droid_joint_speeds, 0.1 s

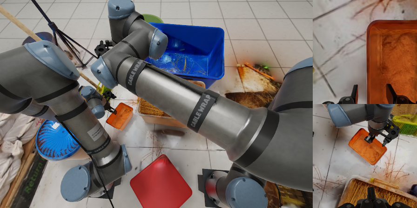R joints -34 -109 -80 -74 99 -48, 446 187 516, -6 20 -98, 97 25 0, 0. L joints -58 -126 -133 -14 83 58, 436 381 105, 2 -15 -99, -43 -89 12, 45. Camera 71 -3 1015, 44 5 -89, 6 -100 -3

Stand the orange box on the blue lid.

[0.00, 0.00, 0.00, 0.00, 0.00, 0.00, 1.00, 0.00, -0.04, 0.01, 0.03, 0.00, 0.00, 0.49]
